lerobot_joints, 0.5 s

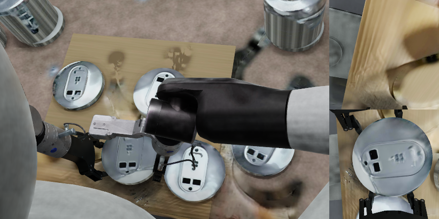R joints 68 32 -104 -109 61 58 0, 273 1 37, 3 27 -96, 100 -7 1, 65. L joints -79 56 122 -122 118 -42 -5, 258 139 41, 10 -27 -96, 96 28 2, 62. Camera 31 -196 869, 39 22 -89, 15 -97 -18
{"right_j1.pos": 68.1, "right_j2.pos": 31.6, "right_j3.pos": -103.7, "right_j4.pos": -109.3, "right_j5.pos": 60.6, "right_j6.pos": 57.7, "right_j7.pos": 0.3, "right_grip.pos": 93, "left_j1.pos": -79.1, "left_j2.pos": 55.6, "left_j3.pos": 121.8, "left_j4.pos": -121.7, "left_j5.pos": 117.7, "left_j6.pos": -42.0, "left_j7.pos": -5.5, "left_grip.pos": 90}

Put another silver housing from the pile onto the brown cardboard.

{"right_j1.pos": 64.6, "right_j2.pos": 26.2, "right_j3.pos": -103.0, "right_j4.pos": -106.1, "right_j5.pos": 67.4, "right_j6.pos": 56.6, "right_j7.pos": -8.7, "right_grip.pos": 88, "left_j1.pos": -80.2, "left_j2.pos": 57.2, "left_j3.pos": 126.3, "left_j4.pos": -118.7, "left_j5.pos": 125.6, "left_j6.pos": -36.5, "left_j7.pos": 1.9, "left_grip.pos": 85}
